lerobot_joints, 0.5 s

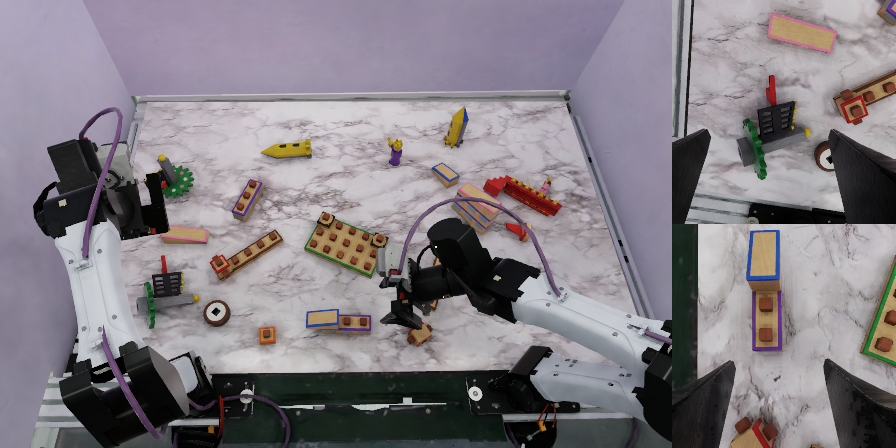R joints 44 63 33 -12 -36 -28, 147 -44 107, 2 84 -54, 100 -3 -1, 65. L joints 22 68 70 -58 7 10, 258 399 199, 55 10 -83, 19 -98 0, 86. Camera -166 52 944, 50 -1 -87, -1 -100 0
{"right_j1.pos": 43.8, "right_j2.pos": 63.2, "right_j3.pos": 33.2, "right_j4.pos": -12.1, "right_j5.pos": -36.5, "right_j6.pos": -27.8, "right_grip.pos": 76, "left_j1.pos": 22.0, "left_j2.pos": 68.1, "left_j3.pos": 69.8, "left_j4.pos": -57.5, "left_j5.pos": 7.0, "left_j6.pos": 10.1, "left_grip.pos": 100}

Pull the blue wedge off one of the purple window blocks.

{"right_j1.pos": 46.2, "right_j2.pos": 66.3, "right_j3.pos": 28.9, "right_j4.pos": -2.6, "right_j5.pos": -37.5, "right_j6.pos": -26.7, "right_grip.pos": 76, "left_j1.pos": 22.0, "left_j2.pos": 68.1, "left_j3.pos": 69.8, "left_j4.pos": -57.5, "left_j5.pos": 7.0, "left_j6.pos": 10.1, "left_grip.pos": 100}
